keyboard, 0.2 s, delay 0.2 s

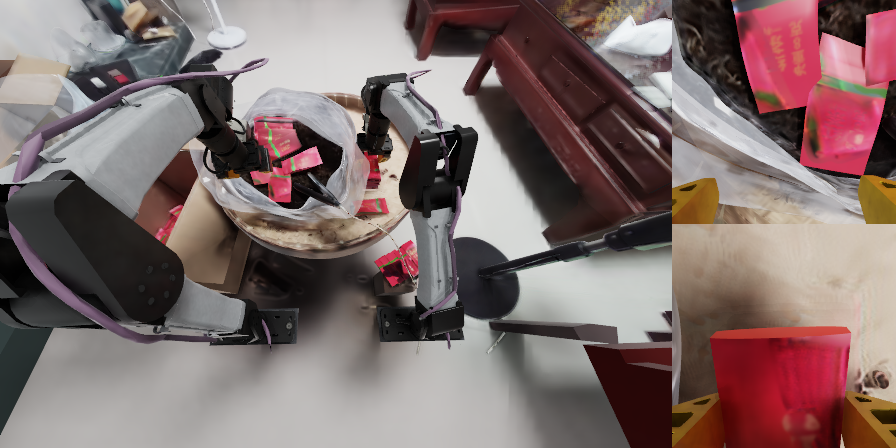R 122 511 466, 1 100 8, 100 -2 4, 53. L -219 414 334, -2 96 26, 98 -3 19, 69. Camera 990, 1 91 41, 100 -1 0

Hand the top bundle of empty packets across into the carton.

R> d13 r24 s10 i2 e1 x5 L> d25 r4 s23 i8 e7 z5
